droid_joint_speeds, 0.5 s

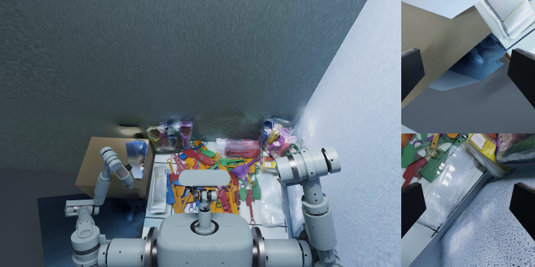R joints 99 108 -96 -120 70 -17 85, 381 -413 279, 28 0 -96, 59 -79 17, 88. L joints -5 61 104 117 112 148 -6, 370 403 240, -2 1 -100, -71 -71 0, 88. Camera -81 -2 1433, 52 2 -85, 0 -100 -1

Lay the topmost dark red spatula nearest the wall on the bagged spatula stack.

[-0.20, -0.04, 0.26, 0.23, -0.01, 0.22, -0.17, 0.00, -0.01, 0.00, 0.00, -0.01, 0.00, 0.01, 0.00, 0.00]
